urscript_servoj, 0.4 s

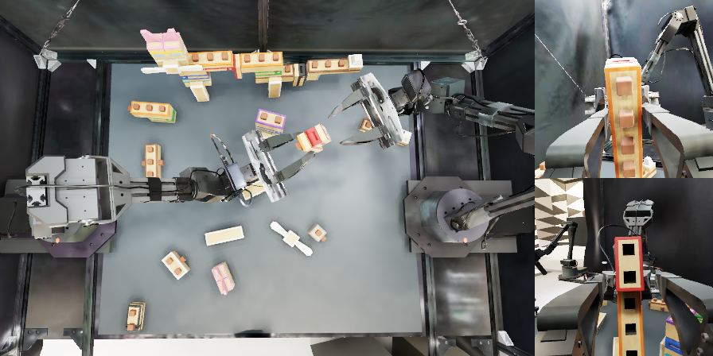R joints -63 10 45 101 103 -146, 165 -148 253, -41 85 32, 90 43 2, 48. L joints 8 33 23 -13 -86 11, 138 -86 232, 36 -77 52, -90 -43 -2, 31. Camera 0 0 850, 11 -2 -99, 0 -100 2
servoj([-1.0945, 0.1667, 0.7873, 1.7593, 1.8051, -2.5549]) # right
rq_move(28) # right
servoj([0.1376, 0.5698, 0.3959, -0.2292, -1.5093, 0.1913]) # left
rq_move(107) # left

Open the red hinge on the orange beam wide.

servoj([-1.0578, 0.1651, 0.7848, 1.7991, 1.7837, -2.5457]) # right
rq_move(24) # right
rq_move(255) # left
